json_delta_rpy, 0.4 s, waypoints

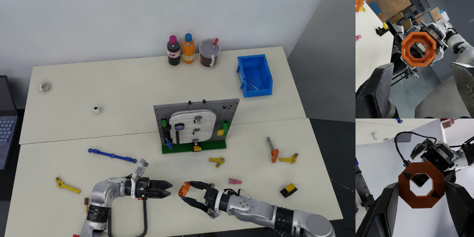R 240 -2 181, 41 88 -22, -85 46 25, 47. L 249 56 179, -14 -99 3, -53 11 84, 61. Camera 79 22 1017, 44 -2 -90, -8 -100 -2

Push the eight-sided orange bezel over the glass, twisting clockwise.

{"right": {"position": {"x": 62.4, "y": -5.6, "z": 13.9}, "rotation": {"roll": 7.6, "pitch": 13.9, "yaw": -16.8}, "grip": 0.42}, "left": {"position": {"x": 2.2, "y": 1.2, "z": -0.1}, "rotation": {"roll": 0.5, "pitch": -0.4, "yaw": 0.3}, "grip": 0.75}}
